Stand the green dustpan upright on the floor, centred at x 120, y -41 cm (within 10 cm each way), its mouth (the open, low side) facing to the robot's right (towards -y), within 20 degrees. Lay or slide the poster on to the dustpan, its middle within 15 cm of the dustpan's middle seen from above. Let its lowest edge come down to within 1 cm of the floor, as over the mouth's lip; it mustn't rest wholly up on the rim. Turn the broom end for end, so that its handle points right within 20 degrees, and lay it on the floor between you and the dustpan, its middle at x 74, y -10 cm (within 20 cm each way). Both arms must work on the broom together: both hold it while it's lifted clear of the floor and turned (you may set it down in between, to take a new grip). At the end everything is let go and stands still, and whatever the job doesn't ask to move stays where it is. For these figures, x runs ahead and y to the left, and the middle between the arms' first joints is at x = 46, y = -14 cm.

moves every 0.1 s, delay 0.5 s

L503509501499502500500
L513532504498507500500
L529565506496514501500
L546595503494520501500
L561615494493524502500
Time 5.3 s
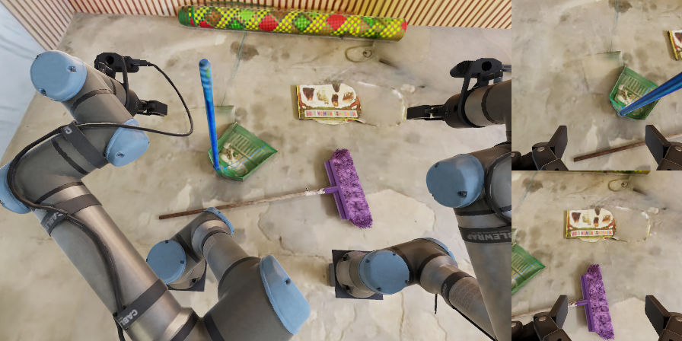C566 R608643347503586551600499495088 L421649355504589546600499494088

L570624479492526502500
L572621464493526503500
L565607454493524503500
L552584454495520502500
L533554466496513501500
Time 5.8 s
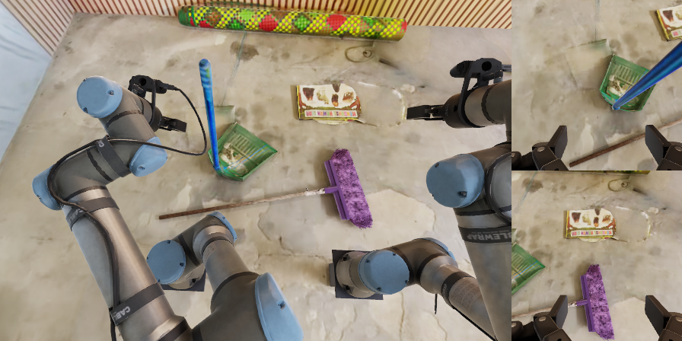C566 R608643347503586551600499495088 L433674356510591540597499477088

L514524484499506501500
L503506496
hold
hold
hold
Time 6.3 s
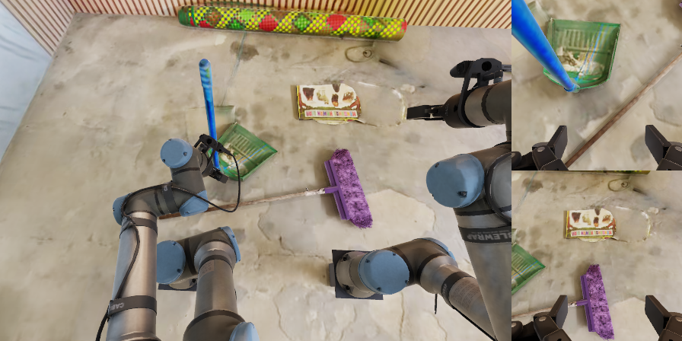C566 R608643347503586551600499495088 L460721339518595525583499444088

hold
L501500501
L504503504499503501500
L508508508498506502500
L512513512498510503500
L517519514498513504500
L523525516498515505500
L529532516497517506500
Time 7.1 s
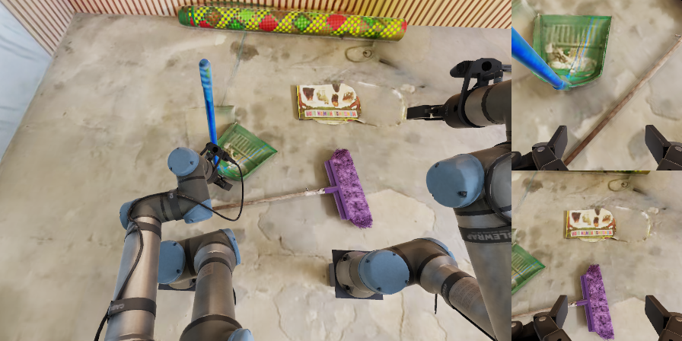C566 R608643347503586551600499495088 L462725337518595524581499441088

L534539515497519506500
L538545512497520507500
L542551508498520507500
L544555502498520507500
L544558496499520507500
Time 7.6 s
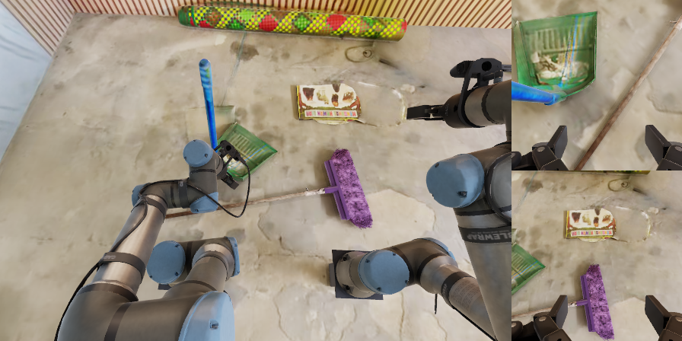C566 R608643347503586551600499495088 L470733342516597518569502428088

L542558490499519507500
L538556485499517506500
L532551483499515505500
L525544483500513504500
L519534486500510504500
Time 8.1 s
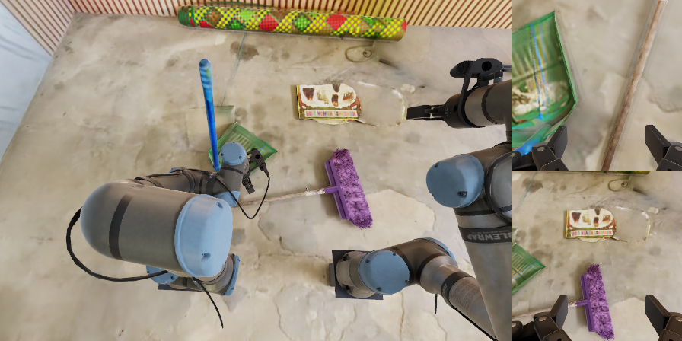C566 R608643347503586551600499495088 L488755345510599510543505410088

L511521491500506502500
L505509496
L501502499
hold
hold
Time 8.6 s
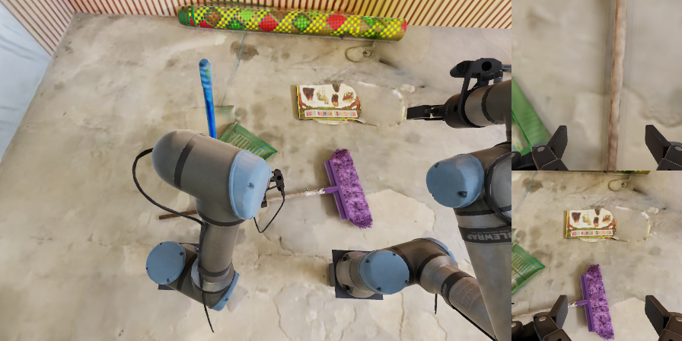C566 R608643347503586551600499495088 L502777338504600508520507402088

hold
R499502502500499500500
R495509508499496499500
R490519517497492497500
R484531525495488496500
R479541531494484495500
R475552535494480495500
R472563537493477494500
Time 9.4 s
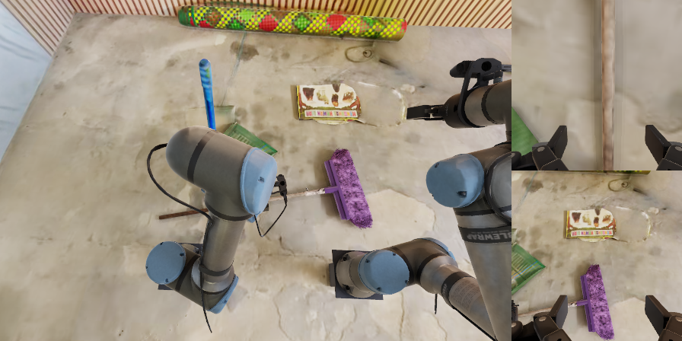C566 R607643348503586551600499496088 L504781336503600508516507402088

R470573536492474494500
R468581533491472494500
R468589528492469494500
R469595521492468495500
R471599512492467496500
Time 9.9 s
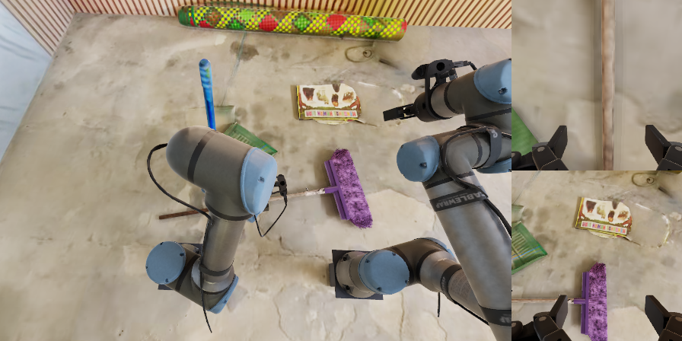C566 R600660360498590544598493519088 L504781336503600508516507402088

R473600503492467498500
R475600494492466499500
R479598486493466500500
R482593478493467501500
R485587472494469502500
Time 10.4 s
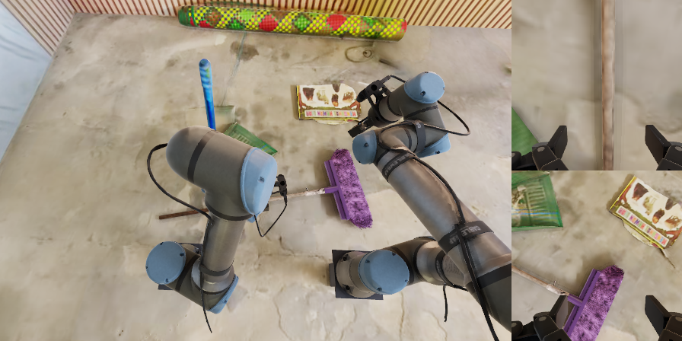C566 R586698374489595529578490561088 L504781336503600508516507402088

R488579467495471503500
R490570464496473503500
R493561462496475504500
R494552464497478504500
R497543467497481504500
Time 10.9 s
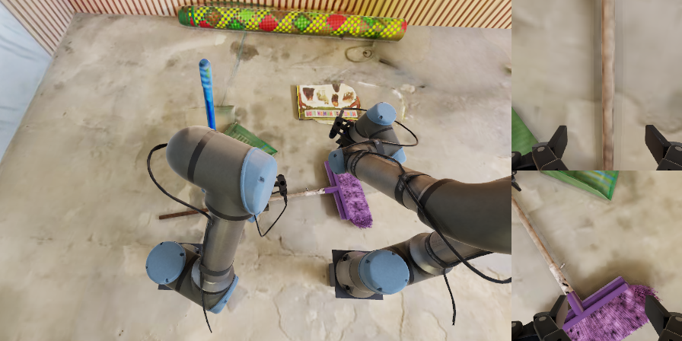C566 R576742369479597509537499593088 L504781336503600508516507402088

R498533472498485504500
R499523478498489503500
R499514486499494502500
R500506494
R499501498
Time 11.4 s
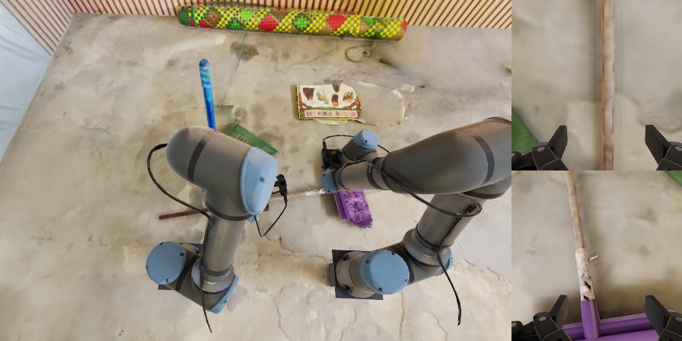C566 R572770354473596494498506600088 L504781336503600508516507402088

hold
hold
hold
hold
R500506500500499500488 L500506500500500500488
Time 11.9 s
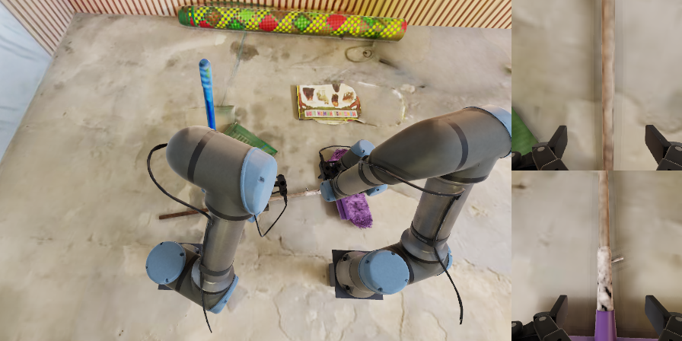C566 R571778346471595489485507599088 L504781336503600508516507402088

R500511500500499500488 L500511500500500500488
R500515501500499500489 L500515500500500500489
R499511501 L499510500
R499510501500500500488 L499509500500500500488
R499510500500500500488 L499508501500500500488
R500511500500500500488 L500511500500500500488
R500510501 L500509501
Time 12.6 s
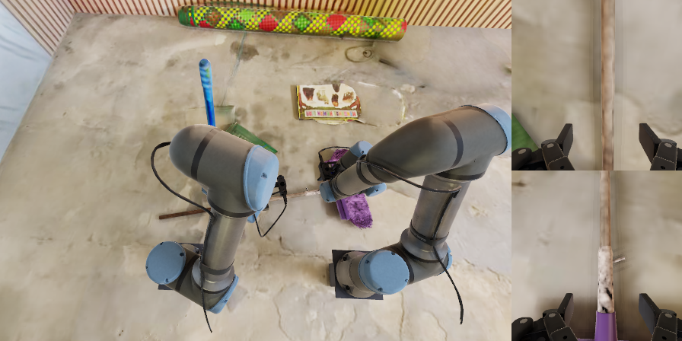C566 R571781346471595488484507598076 L504784336503600508516507402076

R500509501 L500508500
R500506501 L500505500
R500506500500500500488 L500505500500500500488
R500505501500500500488 L500505501500500500488
R500507500500500500489 L500506501500500500488
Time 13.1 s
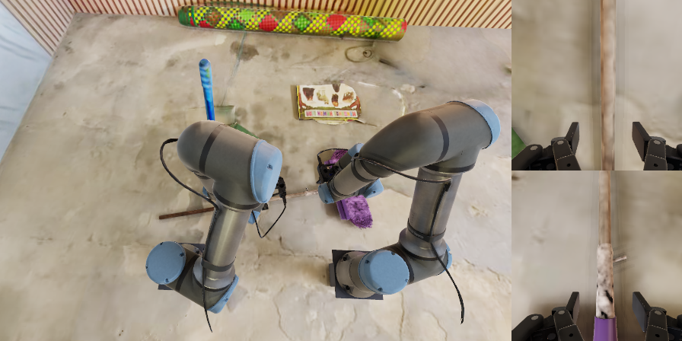C566 R571785346471595488484507598064 L504788336503600508516507402064

R500506501 L499505501
R500506500 L499505500
R500505500 L499504500
R500504500 L500504500
R500504500 L500503500
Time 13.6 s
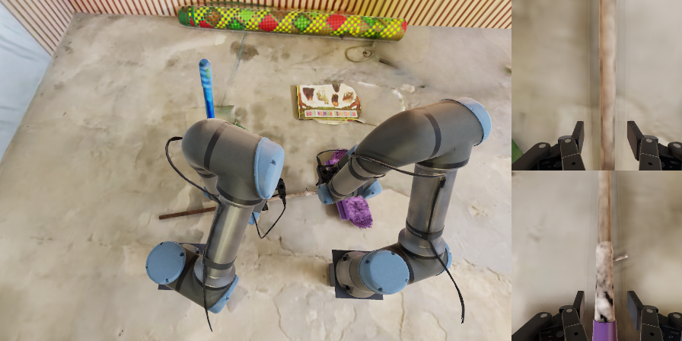C566 R571788346471595488484507598052 L504791336503600508516507402052

R499504501 L500503501
R499504501 L500503500
R499503501 L500503500
R500503500 L500503500
R500502500
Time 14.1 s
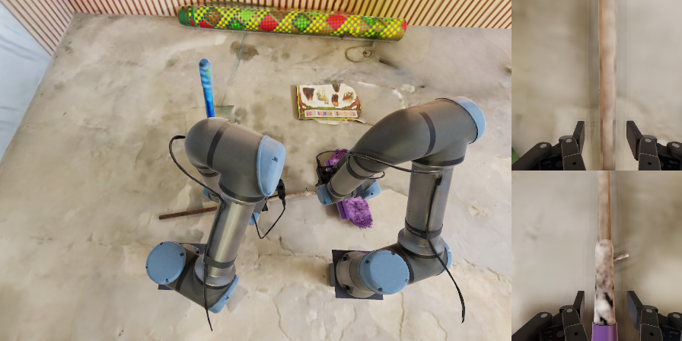C566 R571790346471595488484507598052 L504793336503600508516507402051

R500503500
R500503500 L500502501
R500504500 L500502501
R500503500 L500503500
R500503501 L500502500
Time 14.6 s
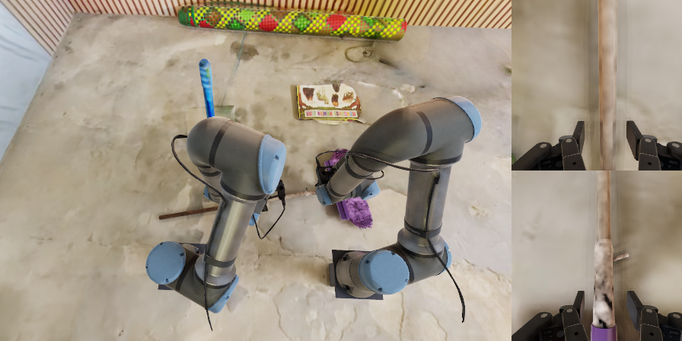C566 R571791347471595488484507598052 L504794336503600508516507402051

R500503501 L500503500
R500503501
R500502500500500500460 L500501500500500500460
R500501500500500500460 L500500500500500500460
R500501500500500500460 L500500500500500500460
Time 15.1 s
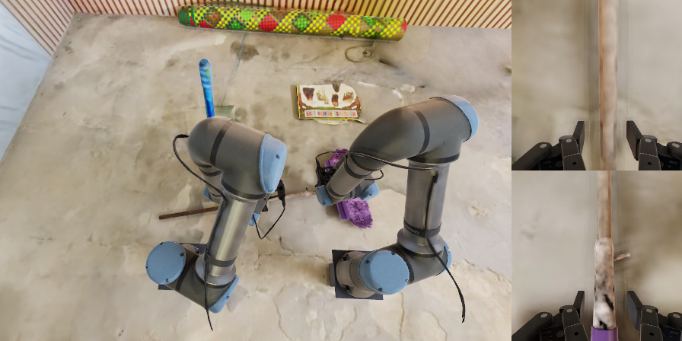C566 R571792346471595488484507598052 L504795336503600508516507402051

R500501500500500500463 L500500500500500500463
R500500500500500500478 L500500500500500500478
R501498500500500500481 L499497499500500500481
R501499501501500500481 L499500500500500500481
R501498501500500500481 L499498499501500500481
